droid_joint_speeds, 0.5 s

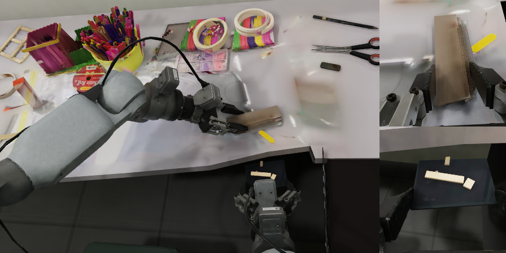R joints -48 51 -29 97 57 -8 41, 517 -126 -46, 79 10 -60, 12 -99 0, 91. L joints 3 -75 44 -43 -35 12 46, 643 -70 16, 19 -71 -68, -96 -27 2, 38. Camera 146 -198 851, 48 25 -84, 12 -97 -22

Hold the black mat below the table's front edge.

[0.00, 0.00, 0.00, 0.00, 0.00, 0.00, 0.00, 0.20, 0.03, 0.08, 0.02, -0.16, 0.01, 0.00, 0.01, 0.76]
